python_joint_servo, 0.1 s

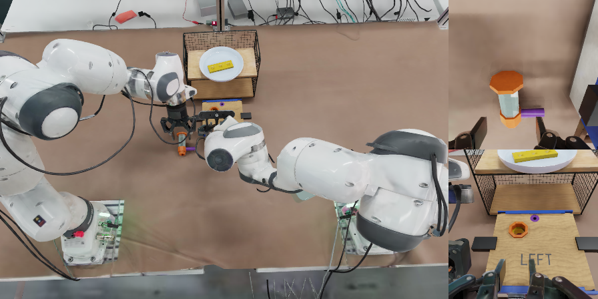R joints -56 -38 123 -122 -32 155 104, 321 35 144, 70 0 -71, 0 -100 0, 31. L joints -43 21 4 -125 -24 124 -23, 313 180 64, -44 -1 -90, 2 -100 0, 59. Camera -185 17 1055, 40 -1 -91, -4 -100 -1
right.servo_j([-0.979, -0.669, 2.139, -2.124, -0.560, 2.710, 1.822])
right.gripper.move(0.031)
left.servo_j([-0.759, 0.367, 0.069, -2.174, -0.412, 2.158, -0.409])
left.gripper.move(0.059)

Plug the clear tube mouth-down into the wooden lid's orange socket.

right.servo_j([-0.992, -0.684, 2.146, -2.108, -0.546, 2.714, 1.804])
right.gripper.move(0.030)
left.gripper.move(0.058)
